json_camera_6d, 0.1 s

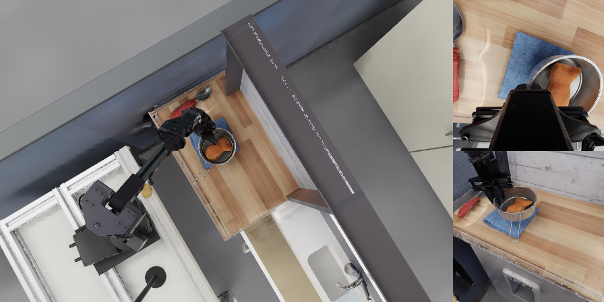R -58 -43 905, 14 21 97, 71 66 -24, 4. Camera 956, 0 -8 -100
{"arm": {"position": [-0.058, -0.043, 0.905], "rotation": [0.689, -0.723, 0.061, 0.712, 0.658, -0.245], "gripper": 0.004}}

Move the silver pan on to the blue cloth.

{"arm": {"position": [-0.065, -0.051, 0.904], "rotation": [0.676, -0.734, 0.060, 0.723, 0.646, -0.244], "gripper": 0.000}}
